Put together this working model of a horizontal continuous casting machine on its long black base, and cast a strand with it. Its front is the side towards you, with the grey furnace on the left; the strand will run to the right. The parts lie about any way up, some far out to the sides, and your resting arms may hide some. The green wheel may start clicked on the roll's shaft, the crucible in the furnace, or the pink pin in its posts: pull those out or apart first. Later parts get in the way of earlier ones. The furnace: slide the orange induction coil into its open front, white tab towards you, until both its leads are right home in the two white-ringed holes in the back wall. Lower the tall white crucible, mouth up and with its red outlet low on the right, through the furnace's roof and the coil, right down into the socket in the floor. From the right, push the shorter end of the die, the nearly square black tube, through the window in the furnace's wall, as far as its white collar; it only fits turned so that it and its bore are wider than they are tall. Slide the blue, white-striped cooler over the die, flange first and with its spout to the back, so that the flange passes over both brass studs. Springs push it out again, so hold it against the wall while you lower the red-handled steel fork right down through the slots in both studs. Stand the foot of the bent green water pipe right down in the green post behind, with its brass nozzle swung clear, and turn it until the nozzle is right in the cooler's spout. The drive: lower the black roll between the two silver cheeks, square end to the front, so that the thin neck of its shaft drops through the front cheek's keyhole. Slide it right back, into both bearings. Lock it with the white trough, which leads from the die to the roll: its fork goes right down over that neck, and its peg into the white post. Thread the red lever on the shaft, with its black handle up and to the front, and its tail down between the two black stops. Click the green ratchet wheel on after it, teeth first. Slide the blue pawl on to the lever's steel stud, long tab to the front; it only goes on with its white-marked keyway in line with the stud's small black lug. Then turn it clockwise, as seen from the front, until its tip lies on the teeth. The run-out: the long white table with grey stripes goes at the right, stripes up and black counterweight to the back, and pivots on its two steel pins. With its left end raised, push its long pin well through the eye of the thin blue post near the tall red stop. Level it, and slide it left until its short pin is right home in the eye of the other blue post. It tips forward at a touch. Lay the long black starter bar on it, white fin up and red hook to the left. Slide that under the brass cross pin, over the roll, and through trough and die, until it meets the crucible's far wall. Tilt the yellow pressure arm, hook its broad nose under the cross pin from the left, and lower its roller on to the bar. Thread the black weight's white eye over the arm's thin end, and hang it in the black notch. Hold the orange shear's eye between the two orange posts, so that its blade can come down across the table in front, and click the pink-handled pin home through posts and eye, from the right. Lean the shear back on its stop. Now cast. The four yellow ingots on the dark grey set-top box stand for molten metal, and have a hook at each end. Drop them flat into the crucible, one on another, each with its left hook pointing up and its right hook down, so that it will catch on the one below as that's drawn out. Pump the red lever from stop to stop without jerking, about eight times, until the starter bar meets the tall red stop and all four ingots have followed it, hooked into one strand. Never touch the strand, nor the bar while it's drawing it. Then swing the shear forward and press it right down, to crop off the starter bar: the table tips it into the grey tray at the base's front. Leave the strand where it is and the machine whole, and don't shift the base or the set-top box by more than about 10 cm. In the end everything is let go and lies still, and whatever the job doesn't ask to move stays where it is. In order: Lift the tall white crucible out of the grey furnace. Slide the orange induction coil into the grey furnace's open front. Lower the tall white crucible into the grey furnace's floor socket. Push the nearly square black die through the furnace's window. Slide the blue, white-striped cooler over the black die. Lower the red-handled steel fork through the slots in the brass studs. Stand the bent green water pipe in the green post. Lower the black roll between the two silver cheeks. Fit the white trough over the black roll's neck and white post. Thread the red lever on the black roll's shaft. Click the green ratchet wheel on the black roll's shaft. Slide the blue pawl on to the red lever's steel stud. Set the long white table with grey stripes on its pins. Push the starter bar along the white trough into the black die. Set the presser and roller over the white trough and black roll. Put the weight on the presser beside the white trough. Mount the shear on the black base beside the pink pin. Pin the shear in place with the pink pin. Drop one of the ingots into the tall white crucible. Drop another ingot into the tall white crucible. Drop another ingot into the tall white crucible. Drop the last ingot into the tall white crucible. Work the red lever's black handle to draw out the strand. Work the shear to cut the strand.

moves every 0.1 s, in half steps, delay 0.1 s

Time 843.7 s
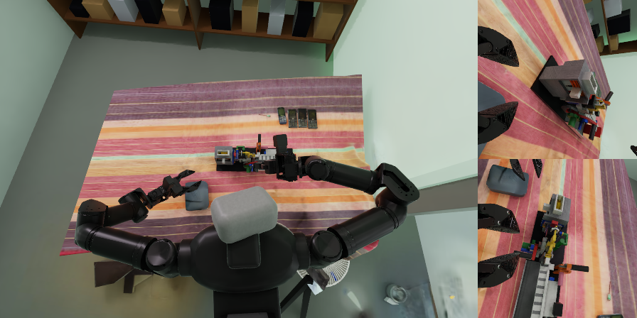C572 R517762327463587533593532520032e620691276 L441801323571548551559499419057e370699254

R505528494497510502500
R504526492496508501500
R501522494496508501500
R500514497
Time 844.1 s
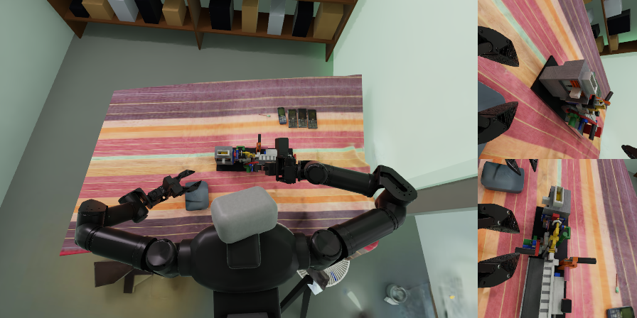C572 R519768327465588533594533512032e621693275 L441801323571548551559499419057e370699254

R499512496498504501500
R500514497
R502516496498504501500
R502514496498506501500
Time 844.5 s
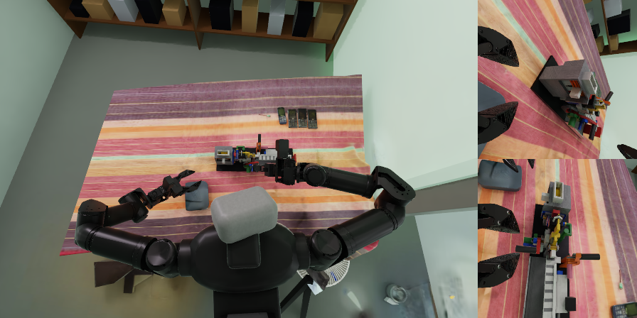C572 R519771326466588534594533509032e620695275 L441801323571548551559499419057e370699254

R500514497498506501500
R502514496
R502512499498504501500
R500510500
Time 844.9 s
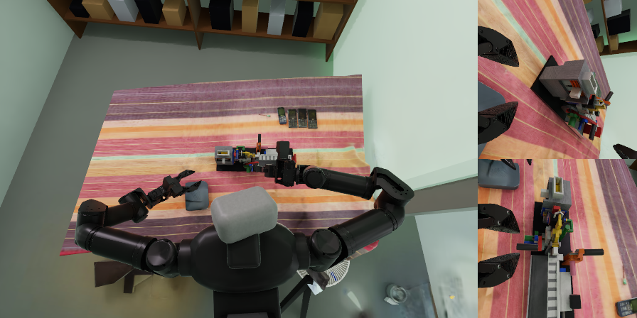C572 R520773326467588534594534505032e620696274 L441801323571548551559499419057e370699254

R499510498498504501500
R500508500
R500508500500502500500
R500508500500504500500
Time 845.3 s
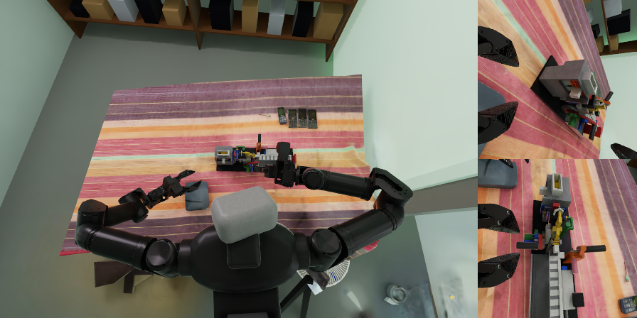C572 R520775326467588535594534502032e620697274 L441801323571548551559499419057e370699254

R500510497
R499510496497502500500
R499508498498504501500
R500508500
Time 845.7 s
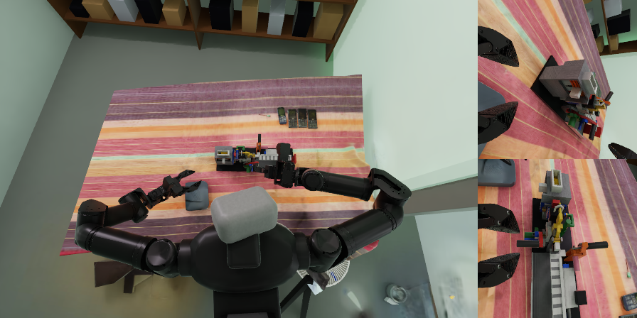C572 R520777326468588535594534500032e620697274 L441801323571548551559499419057e370699254

R500510497498502501500
R499506498
hold
hold
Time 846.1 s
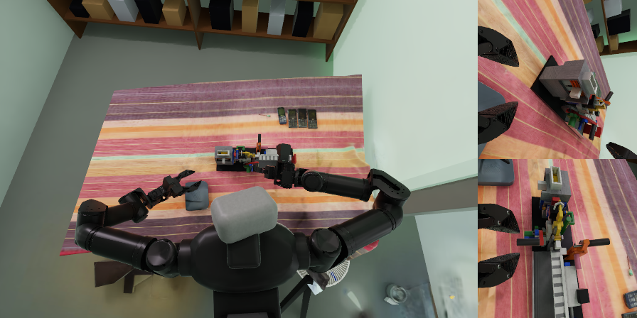C572 R521778325468588535594534498032e620698274 L441801323571548551559499419057e370699254

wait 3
R496510505
R493520508
R492524506
R492522506
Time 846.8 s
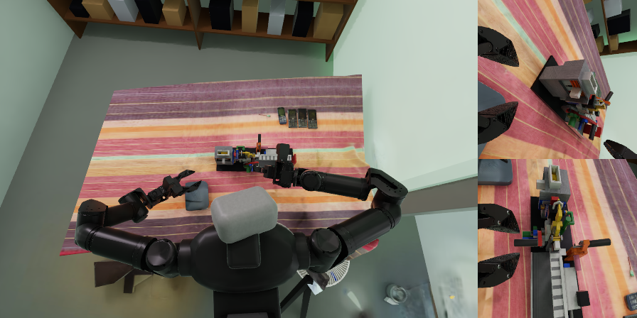C572 R520781326468588535594535498032e619699275 L441801323571548551559499419057e370699254

R492520506
R494516505
R495516504
R496514505
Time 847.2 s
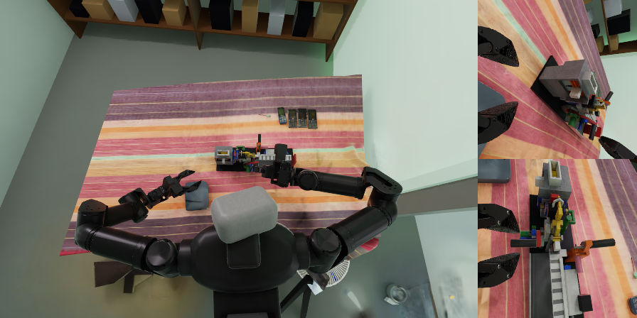C572 R518784327468588535594535498032e617701277 L441801323571548551559499419057e370699254

R496514505
R496512505
R497510502
R497510502
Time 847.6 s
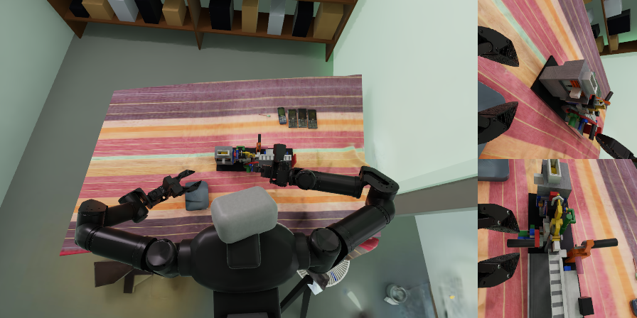C572 R517787328468588535594535498032e616703278 L441801323571548551559499419057e370699254

R497510502
R497508502
R498508504
R498508504
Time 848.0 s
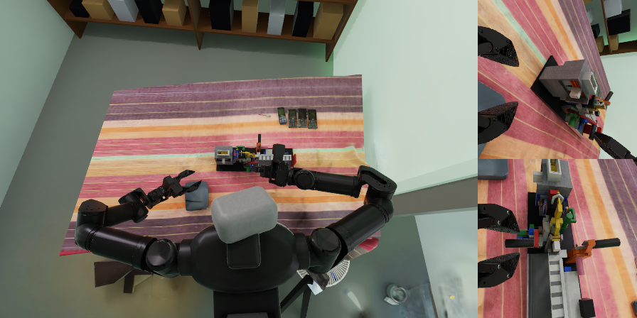C572 R517789329468588535594535498032e615704279 L441801323571548551559499419057e370699254

R498508504
R497508502
R497508502
R497508502
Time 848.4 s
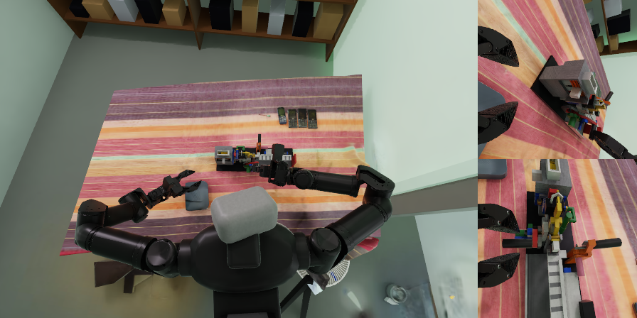C572 R516790330468588535594535498032e615704279 L441801323571548551559499419057e370699254

R498508504
R498508504
R498504501500502500468
R500502500500502500468
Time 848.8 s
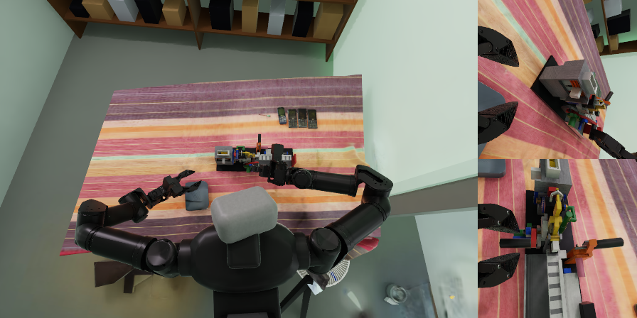C572 R516792330468588535594535498028e614705280 L441801323571548551559499419057e370699254

R502500499500500500477
R499500498500498500486
R499500498500498500486
R499500498499500498486
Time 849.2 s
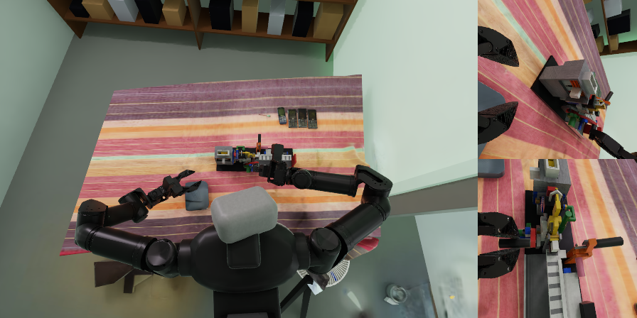C572 R516792330468588535594535497015e614705280 L441801323571548551559499419057e370699254

hold
hold
hold
hold
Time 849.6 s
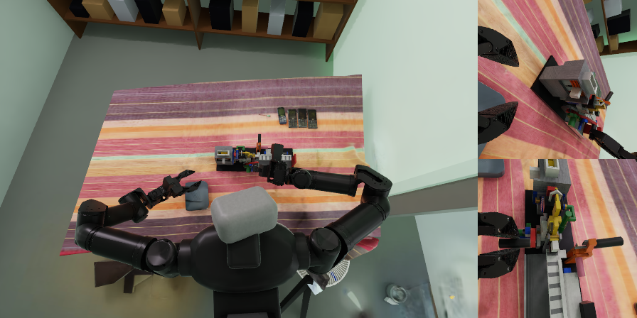C572 R516792330469588535594534497015e613705280 L441801323571548551559499419057e370699254

R496494501
R490490503
R480486503
R472484503
R477486503
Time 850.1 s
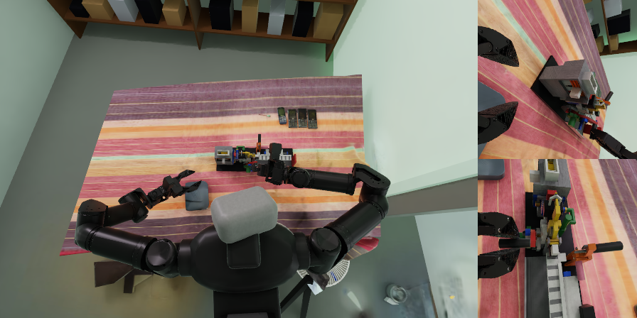C572 R513790331469589534594534497015e612706282 L441801323571548551559499419057e370699254

R477492503
R474492502
R471492502
R478496501
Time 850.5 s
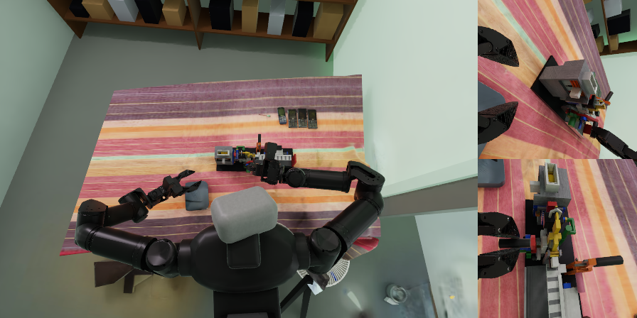C572 R508789331469589534594534497015e609707285 L441801323571548551559499419057e370699254

R477498503
R474500502
R471502502
R476502501
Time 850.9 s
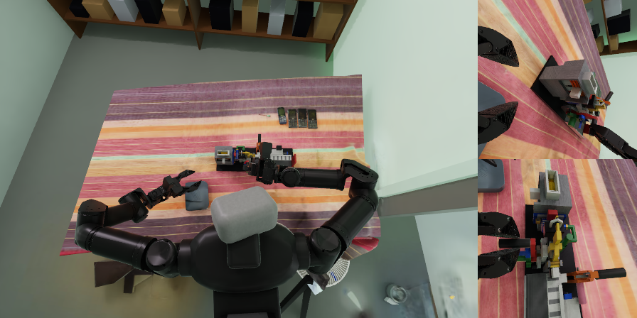C572 R503788331469589534594534497015e605709288 L441801323571548551559499419057e370699254

R478504501
R476508501
R473510501
R478510501
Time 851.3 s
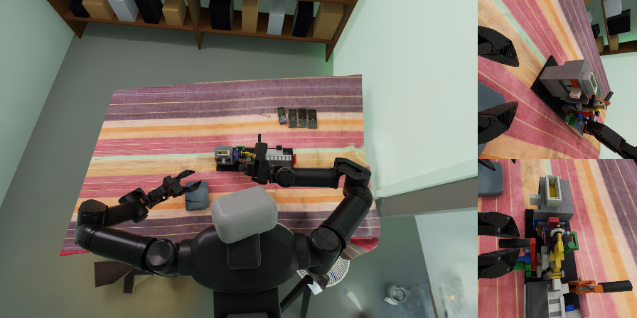C572 R498790331469589534594534497015e601712291 L441801323571548551559499419057e370699254

R478512501
R478516501
R478518501
R483516501
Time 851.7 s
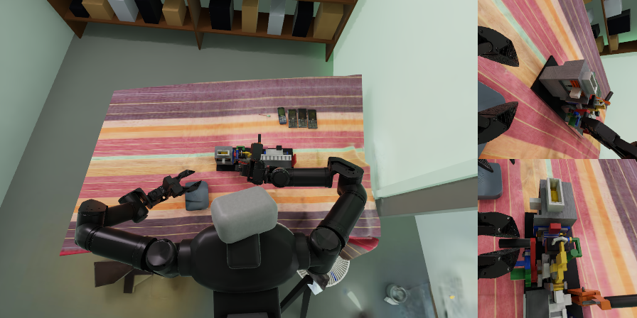C572 R493792331469589534594534497015e596714293 L441801323571548551559499419057e370699254

R483518501
R483522501
R484520499
R494510499
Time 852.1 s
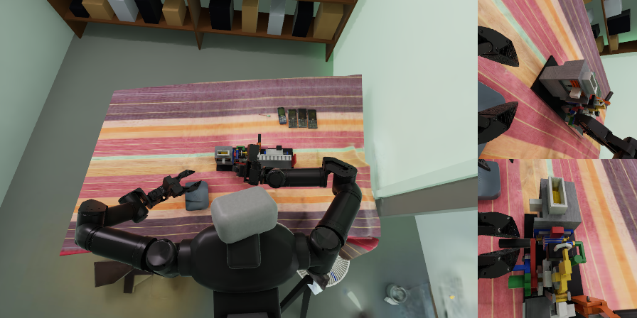C572 R490796332469589534594534497015e593717294 L441801323571548551559499419057e370699254

hold
R504496499
R507490500
R512484499
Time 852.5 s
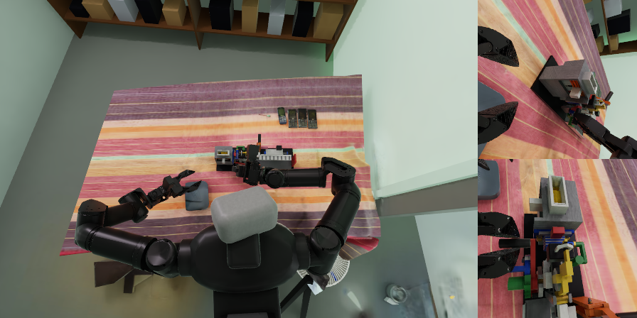C572 R489797332469589535594534497015e593717294 L441801323571548551559499419057e370699254

R514480499
R519478498
R522478499
R517484499
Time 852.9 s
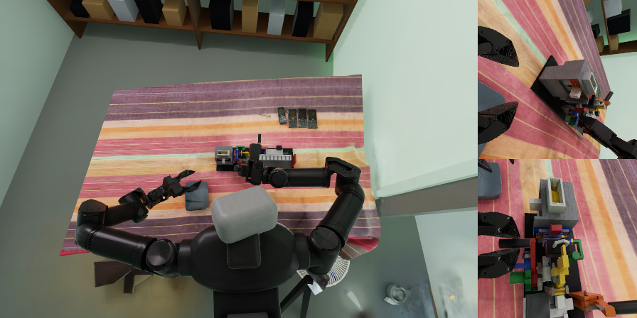C572 R492793331469588534594534497015e596715293 L441801323571548551559499419057e370699254

R520486500
R526484501
R526484501
R526488501
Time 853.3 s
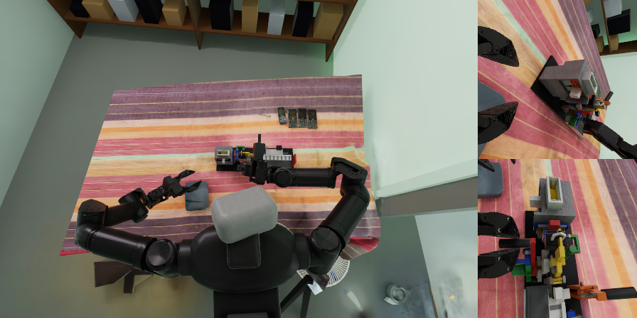C572 R497790331469589534594534497015e600713291 L441801323571548551559499419057e370699254

R527490499
R527490499
R528494501
R528496501
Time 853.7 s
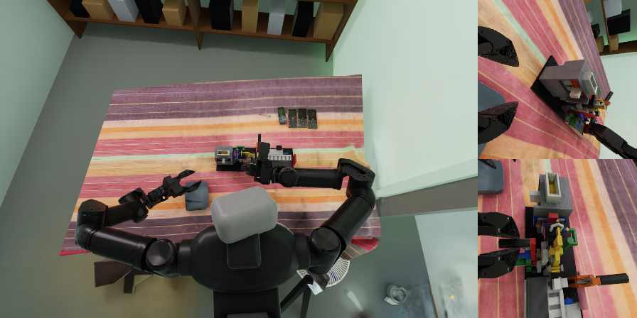C572 R502789331469589534594534497015e604710289 L441801323571548551559499419057e370699254

R528496501
R518498501
R516500501
R518500501
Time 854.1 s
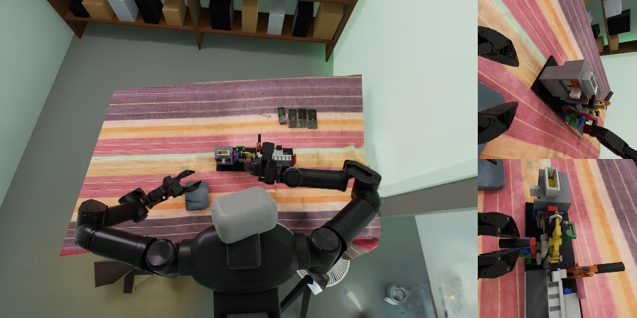C572 R506788331469589534594534497015e607708286 L441801323571548551559499419057e370699254

R521502501
R518502501
R516502501
R514502502
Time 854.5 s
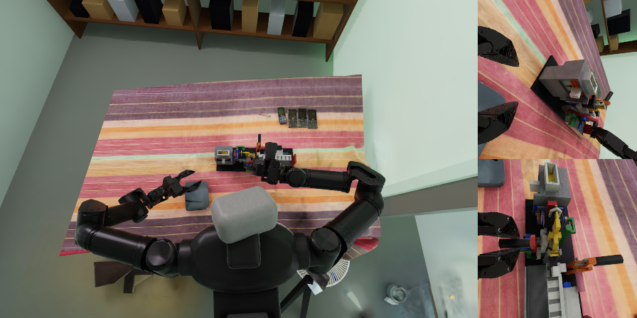C572 R509789331469589534594534497015e610707284 L441801323571548551559499419057e370699254

R513502500
R513504500
R511504502
R511502502
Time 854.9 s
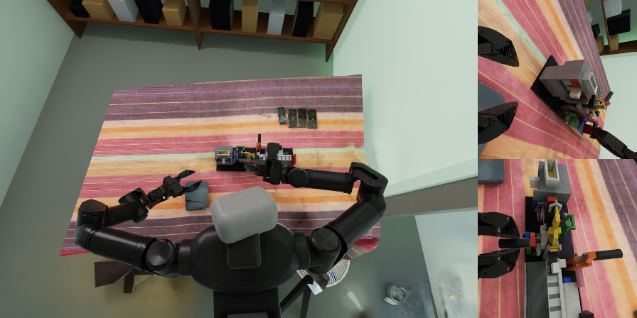C572 R511789331469589534594534497015e611706283 L441801323571548551559499419057e370699254

R513504500
R511504502
R508502501
R511504502
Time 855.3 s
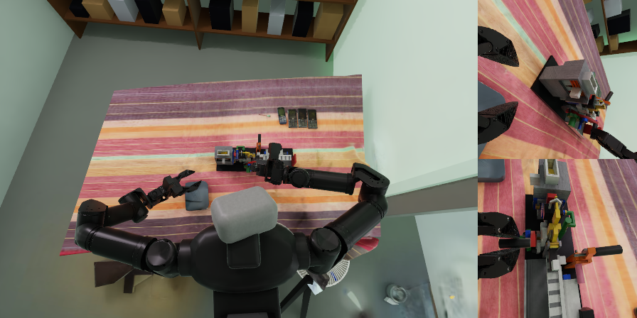C572 R513790331469589534594534497015e612706282 L441801323571548551559499419057e370699254

R511504502
R511506502
R511504502
R511506502
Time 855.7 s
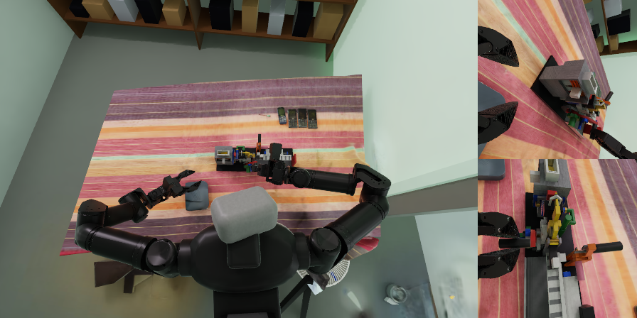C572 R514791331468589534594535497015e613706281 L441801323571548551559499419057e370699254

R511506502
R508504501
R506502501
hold
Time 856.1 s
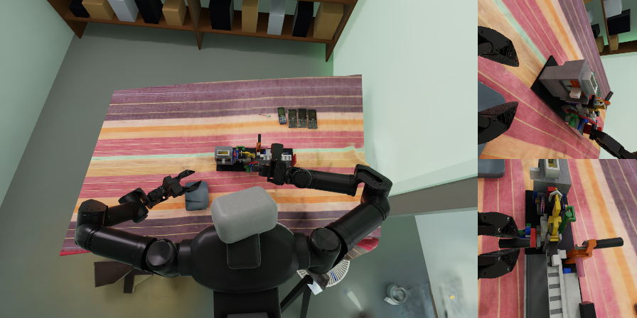C572 R516792330469589534594534497015e613705280 L441801323571548551559499419057e370699254

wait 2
R494494502
R487490502
R477486503
R470484503
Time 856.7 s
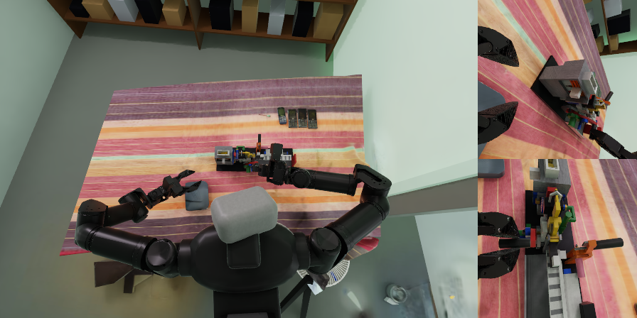C572 R515791330469589534594534497015e613706281 L441801323571548551559499419057e370699254

R474486502
R474490502
R471492502
R467492503
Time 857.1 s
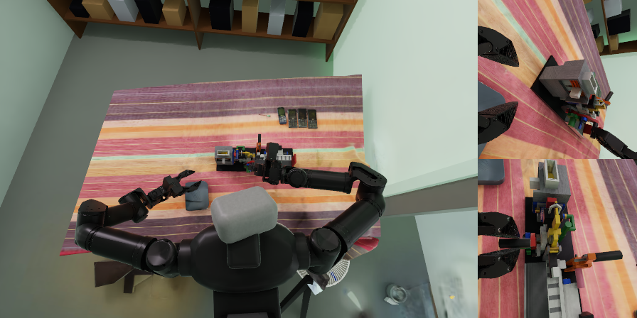C572 R509789331469589535594534497015e610707284 L441801323571548551559499419057e370699254

R476494501
R476498501
R472500503
R470502503
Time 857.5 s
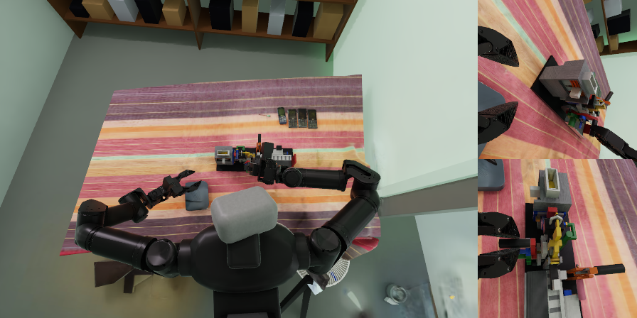C572 R504788331469589534594534497015e606709287 L441801323571548551559499419057e370699254

R476502501
R476506501
R474508502
R471510502
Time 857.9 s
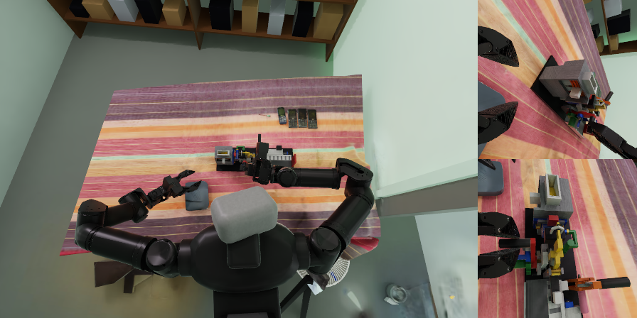C572 R499789331469588534594534497015e602711290 L441801323571548551559499419057e370699254

R478508501
R480512500
R478516501
R474520499
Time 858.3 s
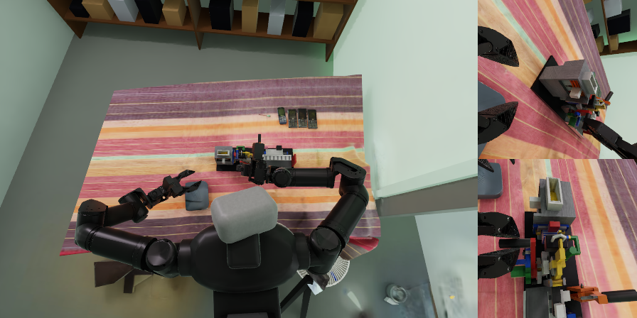C572 R494791331469588535594534497015e598714292 L441801323571548551559499419057e370699254

R480516500
R483518501
R483520501
R484520499
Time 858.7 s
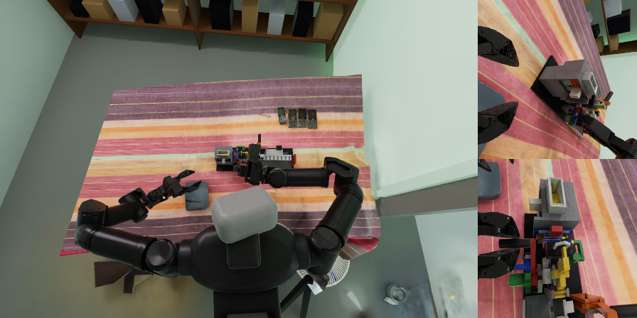C572 R491795332469588535594534497015e594716293 L441801323571548551559499419057e370699254

R492510499
R497504500
R502496499
R504490499
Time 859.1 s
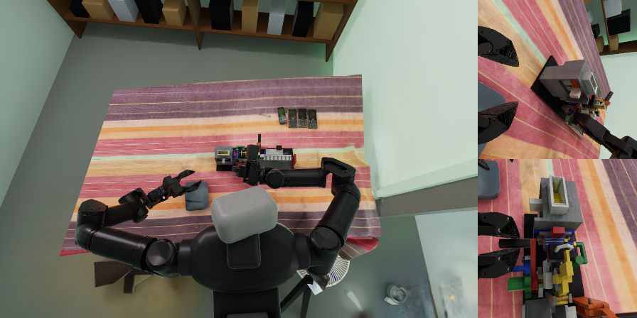C572 R489797331469588535594534497015e593717294 L441801323571548551559499419057e370699254

R512484499
R514482499
R517480499
R522478499
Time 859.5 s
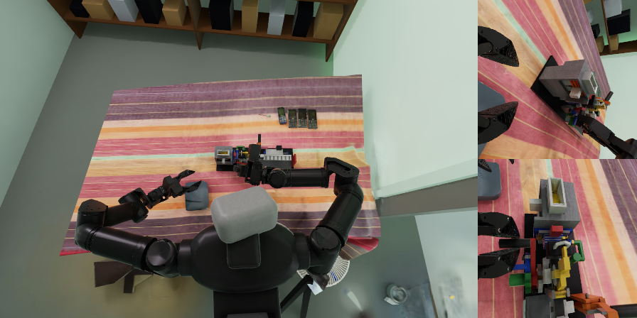C572 R491794331468588535594535497015e595716293 L441801323571548551559499419057e370699254

R517482499
R520486500
R523484500
R523486500
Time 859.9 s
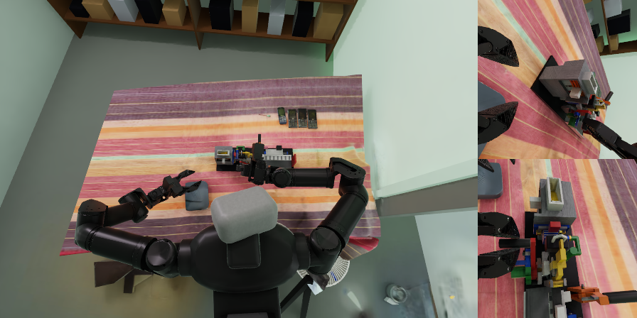C572 R495791331469588535594534497015e599713291 L441801323571548551559499419057e370699254

R526488501
R527490499
R526490501
R526494501
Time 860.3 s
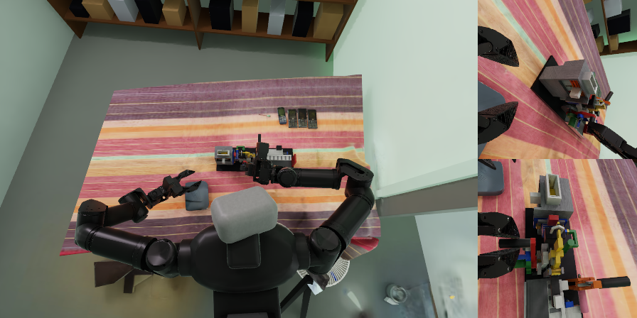C572 R500789331469588535594534497015e603711289 L441801323571548551559499419057e370699254

R527496502
R527496502
R517498502
R516500501
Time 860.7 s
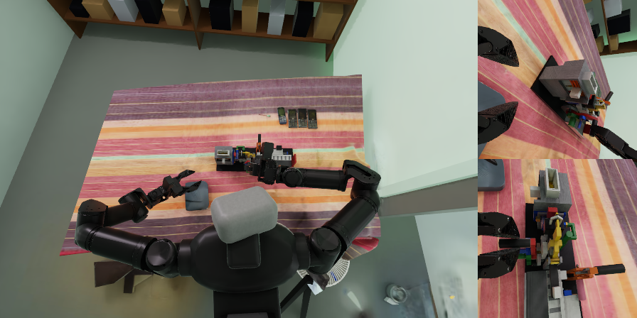C572 R505788331469589534594534497015e607709286 L441801323571548551559499419057e370699254

R517500499
R518502501
R516502501
R513500500
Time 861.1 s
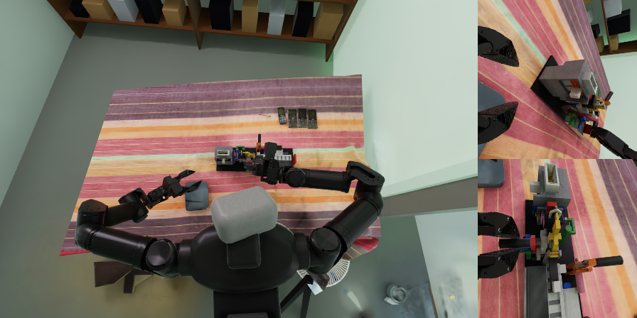C572 R509789331469589534594534497015e609707285 L441801323571548551559499419057e370699254

R513502500
R510502500
R510502500
R508502501
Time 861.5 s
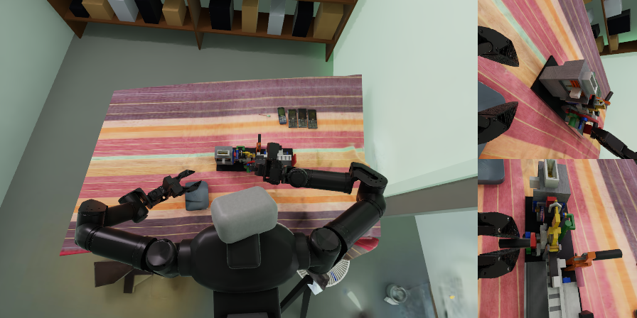C572 R511789331469589534594534497015e611707283 L441801323571548551559499419057e370699254

R508502501
R508502501
R508504501
R508502501
